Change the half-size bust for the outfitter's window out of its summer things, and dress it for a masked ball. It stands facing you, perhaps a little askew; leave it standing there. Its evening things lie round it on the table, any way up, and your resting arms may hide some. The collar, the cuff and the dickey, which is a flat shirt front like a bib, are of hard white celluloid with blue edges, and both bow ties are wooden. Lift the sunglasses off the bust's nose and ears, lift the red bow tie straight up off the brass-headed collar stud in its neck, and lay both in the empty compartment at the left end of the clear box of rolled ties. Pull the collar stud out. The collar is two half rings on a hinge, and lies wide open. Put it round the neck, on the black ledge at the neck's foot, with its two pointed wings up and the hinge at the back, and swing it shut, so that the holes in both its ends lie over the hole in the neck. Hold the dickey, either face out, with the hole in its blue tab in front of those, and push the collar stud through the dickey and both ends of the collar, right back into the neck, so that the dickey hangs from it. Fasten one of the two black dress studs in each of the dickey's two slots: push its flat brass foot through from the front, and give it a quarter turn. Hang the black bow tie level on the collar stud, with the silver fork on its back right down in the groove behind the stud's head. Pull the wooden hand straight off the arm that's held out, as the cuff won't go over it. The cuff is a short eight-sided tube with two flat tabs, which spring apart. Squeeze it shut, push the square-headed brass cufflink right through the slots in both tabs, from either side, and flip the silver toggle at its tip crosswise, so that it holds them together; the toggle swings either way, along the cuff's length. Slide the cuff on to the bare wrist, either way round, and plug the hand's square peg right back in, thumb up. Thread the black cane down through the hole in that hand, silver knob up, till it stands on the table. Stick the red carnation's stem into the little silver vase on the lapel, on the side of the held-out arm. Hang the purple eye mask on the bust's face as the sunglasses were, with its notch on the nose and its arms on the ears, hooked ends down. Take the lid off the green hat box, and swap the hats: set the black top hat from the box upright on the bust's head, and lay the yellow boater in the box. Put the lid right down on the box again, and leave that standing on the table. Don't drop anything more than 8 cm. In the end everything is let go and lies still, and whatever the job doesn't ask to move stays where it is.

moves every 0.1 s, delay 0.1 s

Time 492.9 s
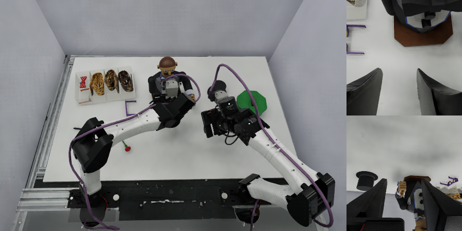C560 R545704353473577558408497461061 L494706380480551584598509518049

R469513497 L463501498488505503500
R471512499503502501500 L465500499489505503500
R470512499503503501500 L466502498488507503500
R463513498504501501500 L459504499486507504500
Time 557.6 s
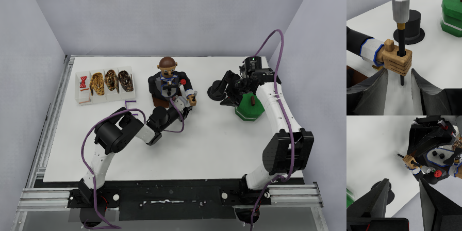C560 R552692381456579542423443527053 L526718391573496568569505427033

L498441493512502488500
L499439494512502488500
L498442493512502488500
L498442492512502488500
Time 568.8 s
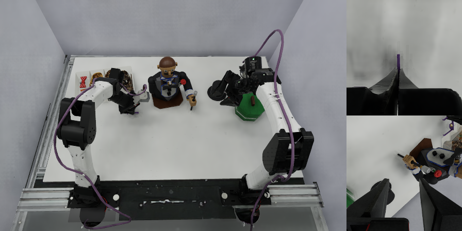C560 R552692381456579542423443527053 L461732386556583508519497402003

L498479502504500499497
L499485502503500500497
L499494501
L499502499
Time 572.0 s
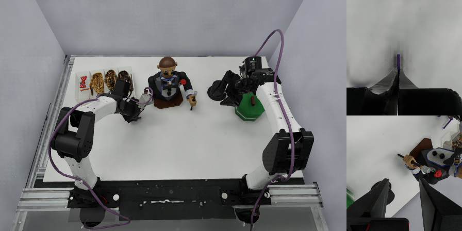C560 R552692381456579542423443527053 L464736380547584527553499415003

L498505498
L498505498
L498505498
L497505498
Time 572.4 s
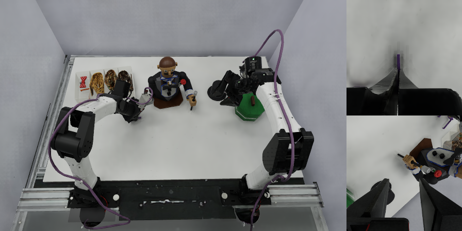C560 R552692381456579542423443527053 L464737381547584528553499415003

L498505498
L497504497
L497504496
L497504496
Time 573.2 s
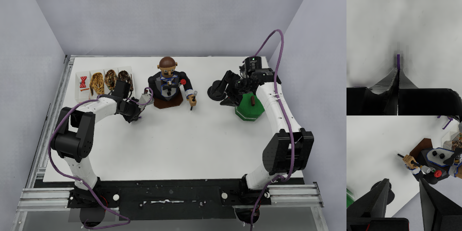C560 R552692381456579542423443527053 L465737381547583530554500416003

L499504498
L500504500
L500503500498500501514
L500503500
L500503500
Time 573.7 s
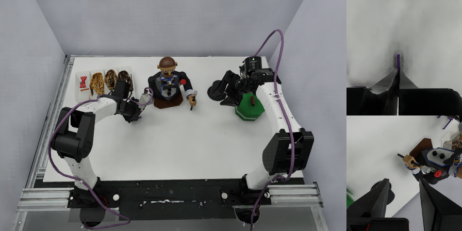C560 R552692381456579542423443527053 L464737382546583531554501416009

L502503498497500500492
L502504497497501499491
L502503498498501500494
L500503500
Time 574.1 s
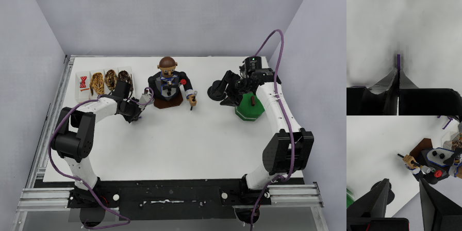C560 R552692381456579542423443527053 L465737381546584530555500416004

L499503501
L499503501
L499504500499500500515
L499504500499500501515
L498500498498501500512
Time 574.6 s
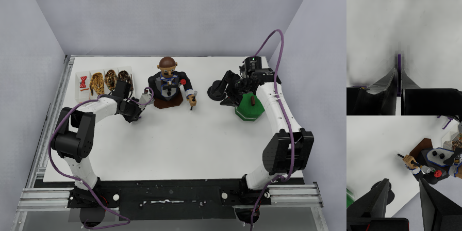C560 R552692381456579542423443527053 L464737382545584531555501416012

L498496495497501500500
L496487494497501499500
L494479493
L493470495
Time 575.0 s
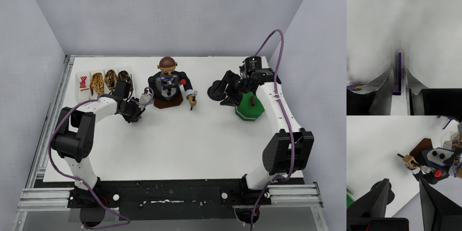C560 R552692381456579542423443527053 L464737381544585529555500417018

L493460499502501498500
L496461504505501497500
L500461512509502496500
L503464518512502495500
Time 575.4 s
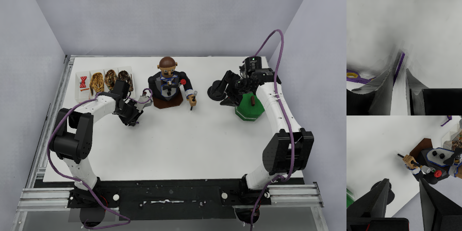C560 R552692381456579542423443527053 L461736375541589520556493417018

L504467521513502495500
L504468522513502495500
L504468523513502495500
L505470521512502495500
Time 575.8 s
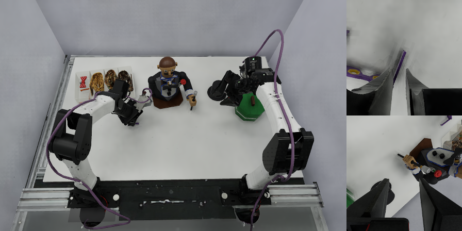C560 R552692381456579542423443527053 L461734375542588521556494417018

L505479516509502496500
L504492507505502497500
L503501503
L501503502
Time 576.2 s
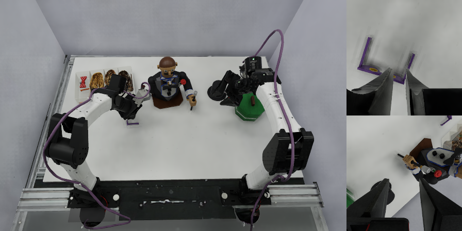C560 R552692381456579542423443527053 L462726379545584529554500416018

L500504500
L500505499
L499505498
L499505497
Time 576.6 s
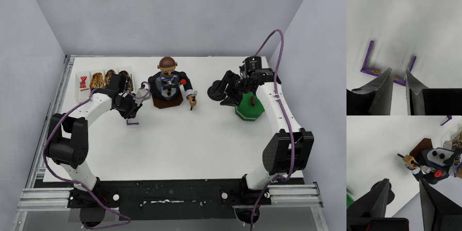C560 R552692381456579542423443527053 L462726380546584530553501416018

L499505497
L499506496
L499505497
L499505497
L499503498
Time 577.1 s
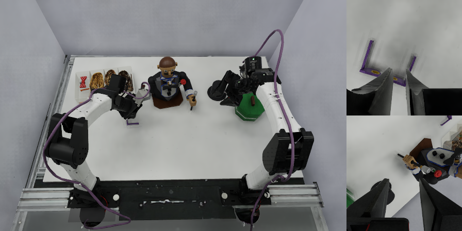C560 R552692381456579542423443527053 L462726380546584530553501416018

L499503498
L498503500500499499500
L497502502501500497500
L495499505504500494500
L494496508508501491500
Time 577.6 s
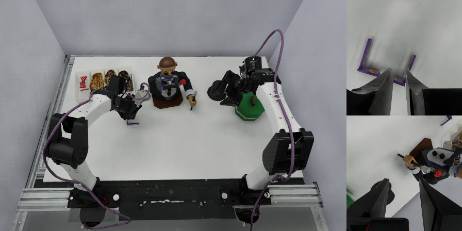C560 R552692381456579542423443527053 L461727379547583530554500416018

L491493510512502486522
L489487511516503482523
L488480515520503479540
L490475517522504478539
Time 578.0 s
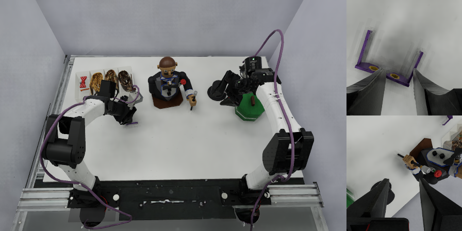C560 R552692381456579542423443527053 L455731379555577534556496417043

L497475516520505482531
L500477514518506484525
L501478511516506486515
L499480509515505487510
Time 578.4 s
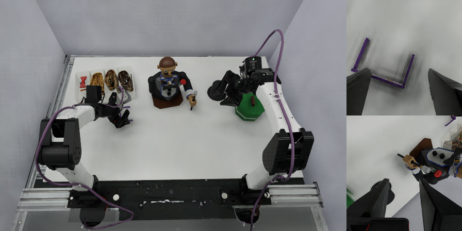C560 R552692381456579542423443527053 L451730382566562543556497417086

L497482507514504488500
L498484505512504489500
L499486503510504489500
L500487502508504491500
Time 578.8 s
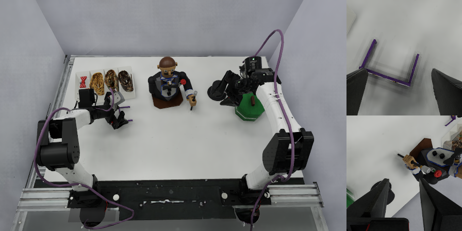C560 R552692381456579542423443527053 L449728383572551547555498417091

L502490501506504493500
L503492501504504495500
L504494501503503497500
L503496501502502498500
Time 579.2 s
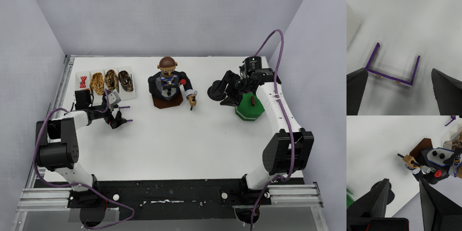C560 R552692381456579542423443527053 L448726383576544548554499416091

L502497501
L502497500
L502498500
hold
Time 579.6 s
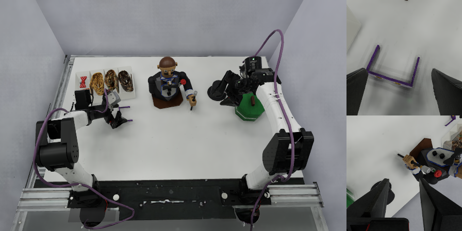C560 R552692381456579542423443527053 L449726383577543548553499415091

hold
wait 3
L497498499499498500500
L495494498498497500500
L490490495497494501500
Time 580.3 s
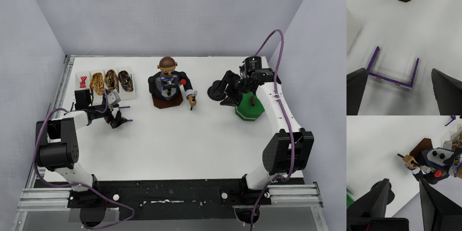C560 R552692381456579542423443527053 L449725383577542548553499415091

L486485493496491501500
L478474489494485502500
L471466486492480502500
L464460484490475503500
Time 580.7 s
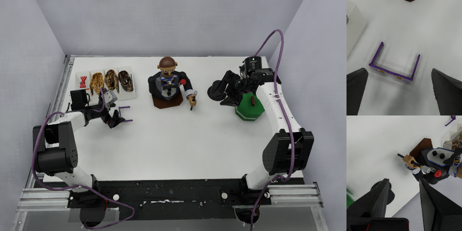C560 R552692381456579542423443527053 L445721382574543552558499419091

L459459481489472503500
L459461481487471503500
L459461484488471503500
L458458486489471503500
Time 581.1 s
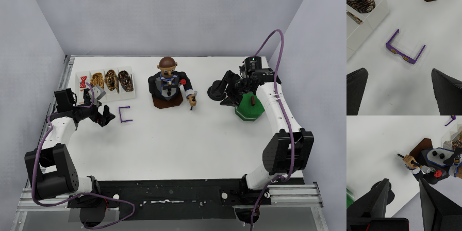C560 R552692381456579542423443527053 L434708377559547565575496434091

L457457485489471503500
L456456483489471503500
L457455482489470503500
L459457481490471503500
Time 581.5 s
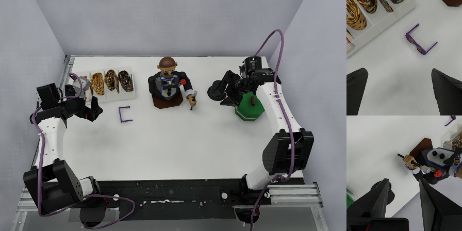C560 R552692381456579542423443527053 L422695375541553575589495455091

L460458480490471503500
L458456478490470503500
L455453477490469504500
L456454478491470504500
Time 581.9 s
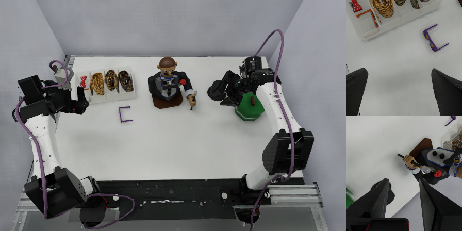C560 R552692381456579542423443527053 L411682371520558579597496478091

L458460479491471503500
L465472482491475502500
L471479484492479501500
L481488487494485501500
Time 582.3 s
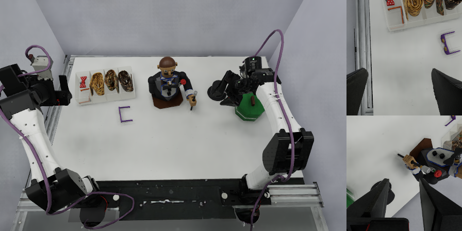C560 R552692381456579542423443527053 L399669368501561579600499500091

L488492489496489501500
L493495491497492501500
L494494493498493502500
L494493495499494502500
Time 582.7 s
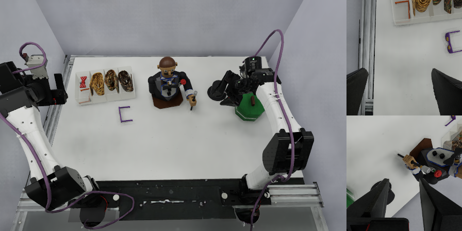C560 R552692381456579542423443527053 L397668366496565576600498507091

L494492496500494502500
L496492497500496502500
L497495498500497501500
L499497498
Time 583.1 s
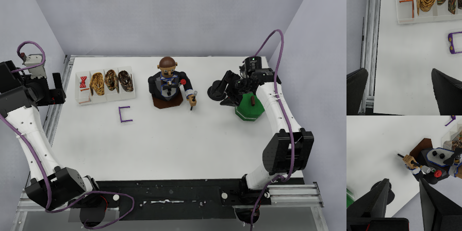C560 R552692381456579542423443527053 L396667365492565576599499511091

hold
hold
hold
hold
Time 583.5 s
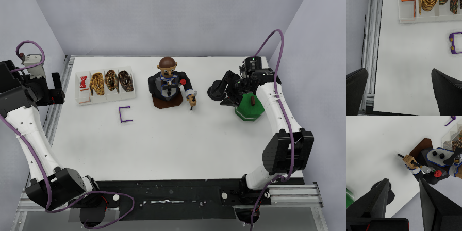C560 R552692381456579542423443527053 L395666364491565575599500513091

L503501502502503501500
L505502504502505501500
L508507506503508501500
L512511508504511501500
L518520511505518501500
L523524514506523501500
L529528517508527500500
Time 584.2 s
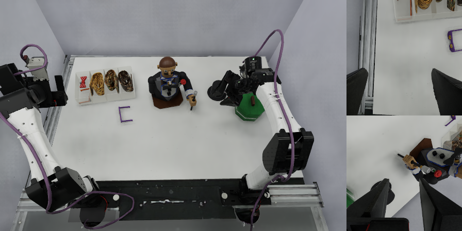C560 R552692381456579542423443527053 L397671365496565575600498506091

L533530519509530500500
L528522517509525500500
L527520516510526500500
L527520516510527499500
